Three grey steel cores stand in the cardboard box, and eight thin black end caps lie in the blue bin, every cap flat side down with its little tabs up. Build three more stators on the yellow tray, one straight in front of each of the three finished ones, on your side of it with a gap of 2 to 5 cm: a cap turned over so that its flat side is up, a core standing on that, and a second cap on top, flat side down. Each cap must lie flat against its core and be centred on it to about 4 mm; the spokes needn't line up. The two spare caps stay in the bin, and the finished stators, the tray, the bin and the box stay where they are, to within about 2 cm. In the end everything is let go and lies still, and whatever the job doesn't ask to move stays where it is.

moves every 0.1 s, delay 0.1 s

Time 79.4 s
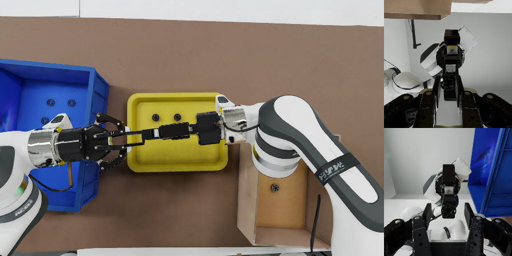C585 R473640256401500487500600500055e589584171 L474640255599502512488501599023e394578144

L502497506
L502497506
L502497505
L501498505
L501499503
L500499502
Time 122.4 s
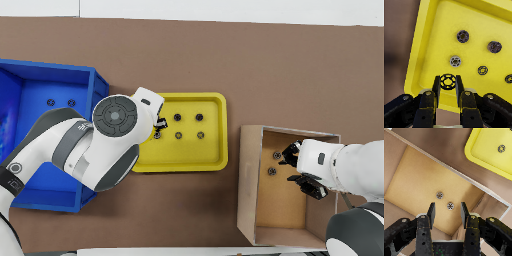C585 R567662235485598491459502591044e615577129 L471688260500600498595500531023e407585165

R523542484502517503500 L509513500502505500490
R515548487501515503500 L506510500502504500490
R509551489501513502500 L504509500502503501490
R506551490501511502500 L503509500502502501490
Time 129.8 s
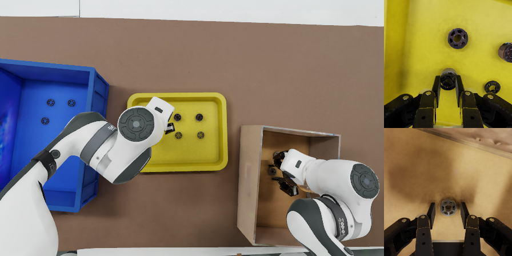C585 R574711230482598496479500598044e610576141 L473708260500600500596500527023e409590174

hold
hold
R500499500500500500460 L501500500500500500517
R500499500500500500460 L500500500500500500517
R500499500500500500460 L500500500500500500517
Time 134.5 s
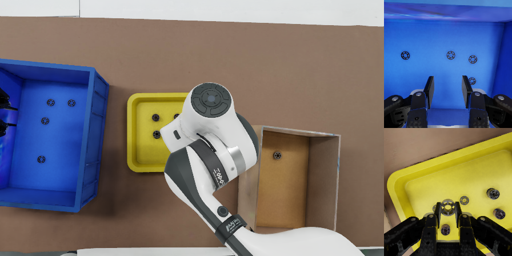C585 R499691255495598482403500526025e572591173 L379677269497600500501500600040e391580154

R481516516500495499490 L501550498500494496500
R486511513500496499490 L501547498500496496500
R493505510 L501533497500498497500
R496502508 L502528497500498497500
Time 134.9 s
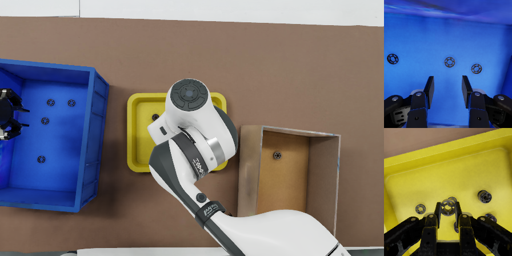C585 R494696258496598482402500521025e567596178 L378690270497600499498500600040e390581158

R498502507 L502524497501498497500
R500500506 L502517496501498497500
R500502505 L502516496501499497500
R501504505 L501515496500499497500
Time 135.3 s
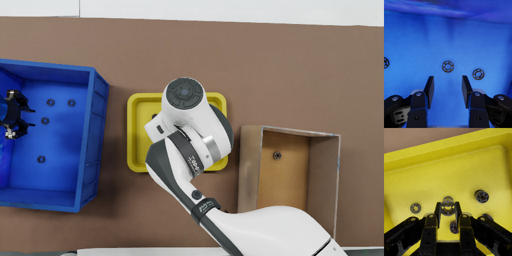C585 R492697259496598482402499520025e565598179 L378697271497600500497500600040e390583162

R502506504 L501515496500499497500
R502508505 L501515496500499497500
R502508505 L501514496500499497500
R502508506 L501513496500499497500
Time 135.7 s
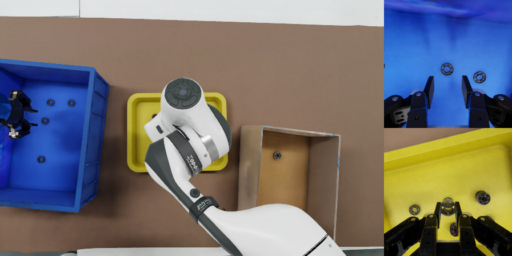C585 R492699258497598481402500519025e565599179 L378699271497600500497500600040e389583164

R501506506 L502512496500499497500
R501503506 L502512496500499497500
R501501506 L502512496501499497500
R501499506 L501512496501499497500
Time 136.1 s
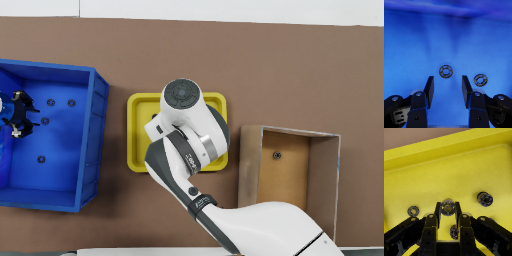C585 R492702258497598481402501519025e564600180 L378703272498600500497500600040e389584165

R502498506 L501510495500499497500
R502498506 L501507494500499497500
R502498506 L502504494500499497500
R502498506 L502503495500499497500
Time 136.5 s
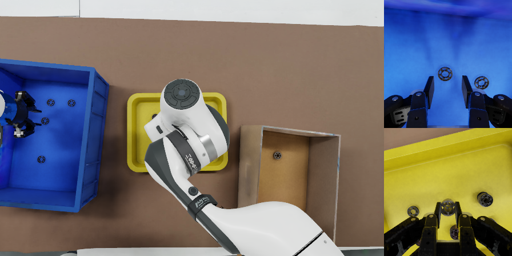C585 R492702258497598481402501519025e564600180 L378705272498600500497500600040e389584166

R502498506 L502502495500499497500
R502499506 L502502495500499497500
R502499505 L502502495500499497500
R502500503 L502502495500499497500
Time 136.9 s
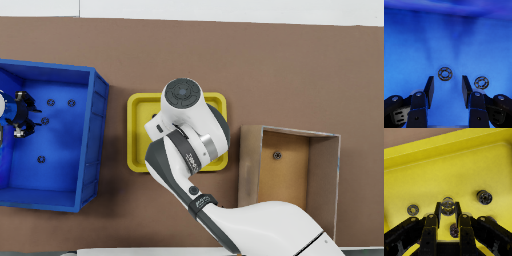C585 R492701260496598481402500520025e564600180 L378705272498600500497500600040e389584166

L502502495500499497500
L502502495500499497500
L502502495
L502501497
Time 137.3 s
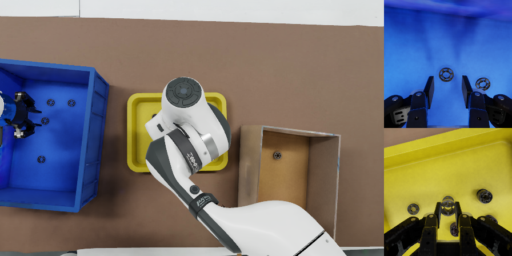C585 R492701260496598481402500520025e565600180 L378705271499600499495501600040e389584166

L503499498
L503498499
L503498499
L503498499
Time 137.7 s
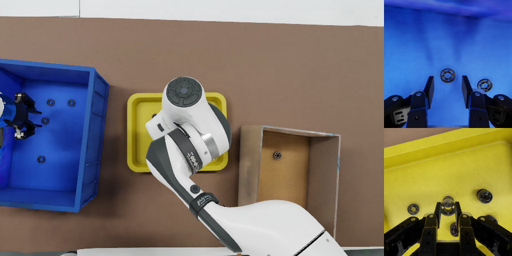C585 R492701260496598481402500520025e565600180 L378706271500600499494501600040e389584166

L503498499
L503498499
L502498499
L502498499
L501498499
L500498499
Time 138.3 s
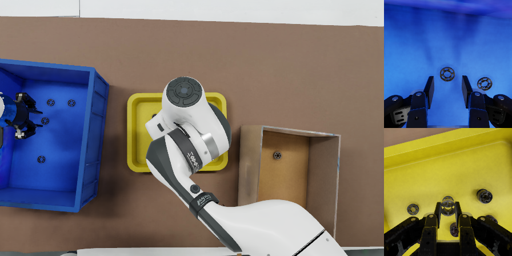C585 R492701260496598481402500520025e565600180 L378706271500600499495501600040e389584166

L500498499
L500498499
L501498499
L501498499
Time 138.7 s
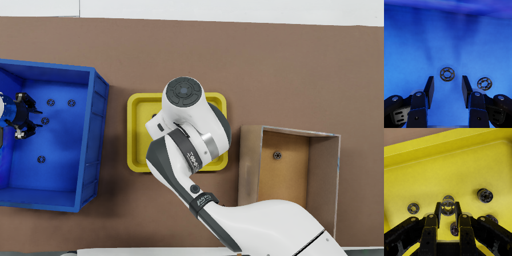C585 R492701260497598481402500520025e565600181 L378706271500600499496501600040e389584166

L501498498
L500498498
L500498498
R500504500 L500501498
R500509500 L500504498
R500512500 L501506498
R500513500 L501508498
R501512499 L500509499
R501510499 L500510500
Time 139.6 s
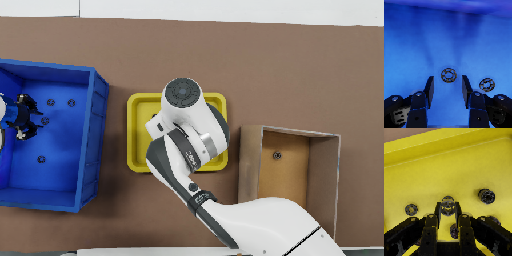C585 R492705260497598481402501520025e564601181 L379707270500600500496500600040e389584167

R502508498 L500510500
R502508498 L500511501
R502508498 L500512502
R503509497 L500512502
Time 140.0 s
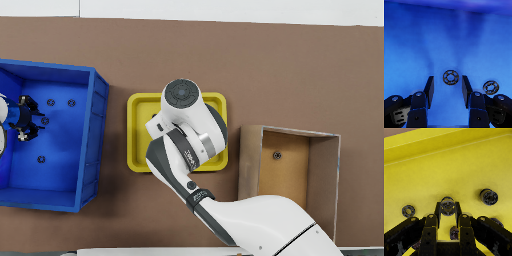C585 R492707261497598482402501520025e563602182 L379709270500600500496500600040e389585167

R503509497 L500510502
R503509497 L500507502
R504507496 L500505503
R504504496 L500505505
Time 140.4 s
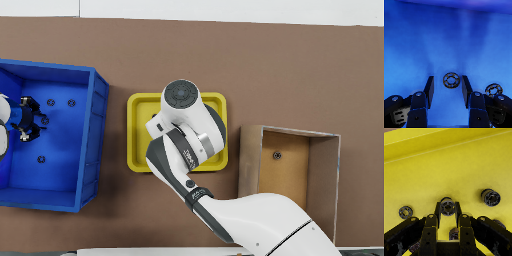C585 R492709261497598482402501520025e563603183 L379711270500600500496500600040e389585168

R503503497 L500504505
R502503497 L500504504
R502503497 L500504504
R502503497 L500503504
R503502497 L500503504
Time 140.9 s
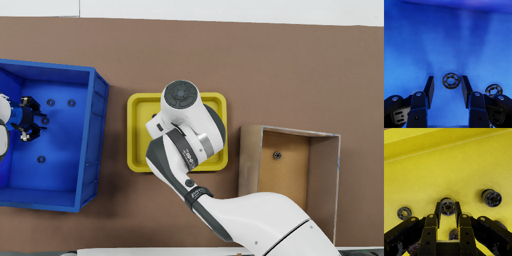C585 R492710261497598482402501520025e563603183 L379712270500600500496500600040e389585168

R503501497 L500503504
R503501497 L500503504
R503501497 L500503504
R503501497 L500503504
R503500497 L500502504
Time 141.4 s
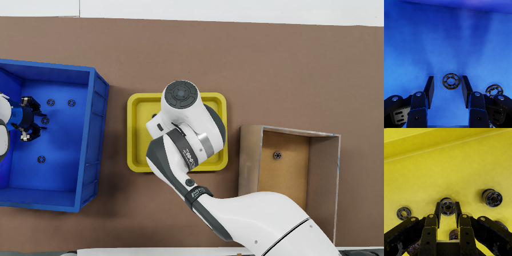C585 R492711261497598482402501520025e563603183 L379712270500600500496500600040e388585168

R502499497 L500501504
R502498497 L500500504
R502498497 L500499503
R502498497
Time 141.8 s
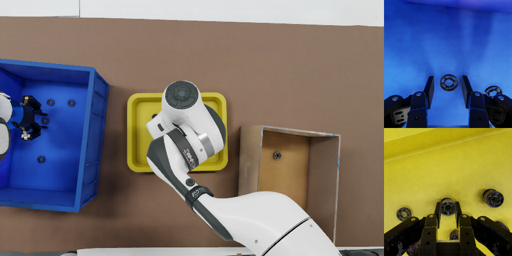C585 R492711261497598482402501520025e563603183 L379713271500600500496500600040e388586169

R502498497
R502498497
R501498497
R501498498
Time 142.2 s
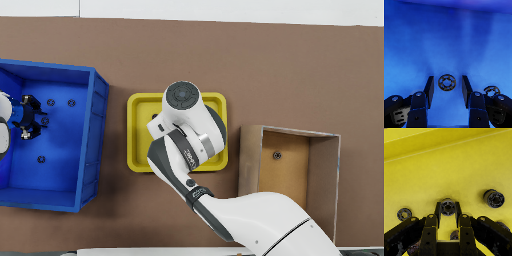C585 R492711260497598482402501520025e563603183 L378713271500600500496500600040e388586170

hold
hold
R499498501
R499498501
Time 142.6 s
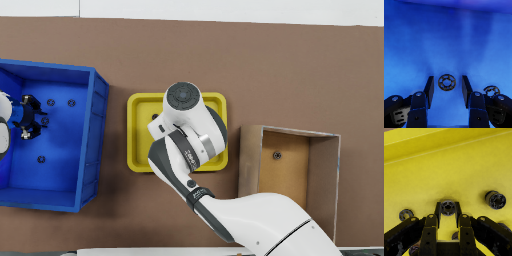C585 R493711260497598481402501520025e563602182 L379713271500600500496500600040e388586170

hold
hold
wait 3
R499500501500500501518 L500499499500500500460
R499500500500500501518 L500499499500500500460
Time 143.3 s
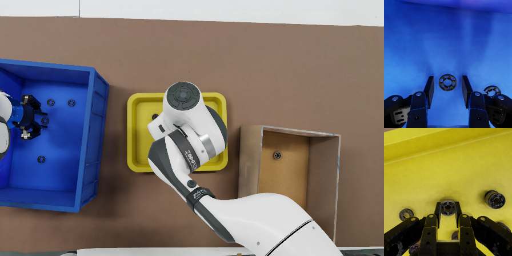C585 R493710260497598482402501520025e563602182 L379713271500600500496500600038e388586170

R499500500500500501518 L500499499501500500462
R499500499499500501512 L500499499501500500478
L500499499501500500478
L500499499501500500478
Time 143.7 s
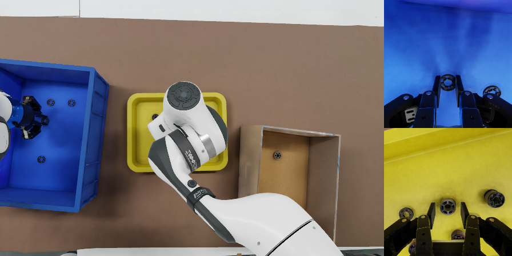C585 R493710261497598482402500520043e563602182 L379713271500600500496500600023e388586169

hold
R499501498
R499501498
R499501499
R499501499
R499491499 L500490498
R499481498 L500481497
R512465495499501500500 L501460495
R526452491 L502443492
R544445487499505499500 L504428490498502500490
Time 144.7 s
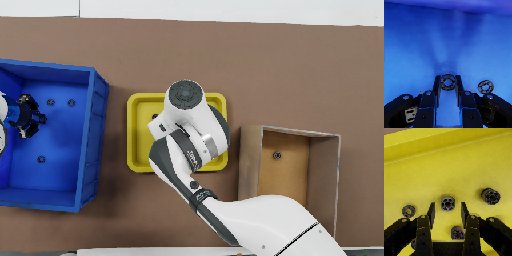C585 R494704261495598482402499520043e567599180 L379705271500600501496499600023e389584165

R558444484499508499500 L505419490498503500490
R567446481499513498500 L507417491499505500490
R570449479499517498500 L507418492499507500490
R570451477499522498500 L513426492498509500490
